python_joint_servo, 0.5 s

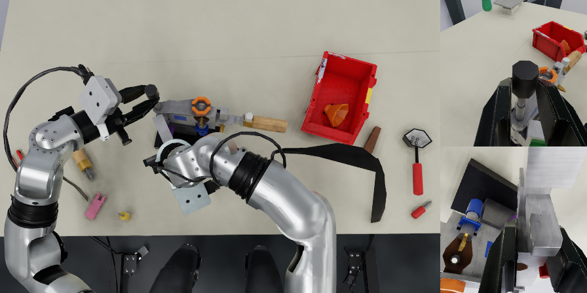R joints -109 -22 81 28 -16 -53 64, 295 88 124, 23 14 -96, -50 87 1, 20. L joints -55 61 -10 2 -52 44 -42, 376 130 222, 62 -74 -26, -77 -64 -2, 20. Camera 137 -6 823, 26 2 -97, 8 -100 0
right.servo_j([-1.899, -0.388, 1.409, 0.495, -0.288, -0.928, 1.113])
right.gripper.move(0.020)
left.servo_j([-0.960, 1.065, -0.169, 0.039, -0.902, 0.763, -0.731])
left.gripper.move(0.020)

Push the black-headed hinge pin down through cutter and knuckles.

right.gripper.move(0.005)
left.servo_j([-0.901, 1.049, -0.167, 0.029, -0.882, 0.715, -0.720])
left.gripper.move(0.006)
